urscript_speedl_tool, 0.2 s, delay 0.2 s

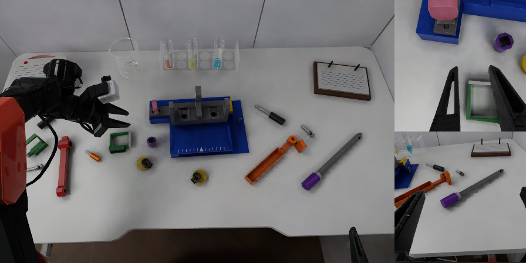R 346 549 65, 0 5 100, 100 4 0, 94. L -187 618 352, 75 65 15, 22 -3 -97, 28. Camera 696, 0 89 46, 100 0 0

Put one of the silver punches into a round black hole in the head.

speedl(in_tool([0.000, 0.000, 0.000, 0.00, 0.00, 0.00]), a=5) # right
rq_move(1) # right
speedl(in_tool([-0.082, 0.039, -0.070, 0.03, -0.64, -0.01]), a=5) # left
rq_move(181) # left
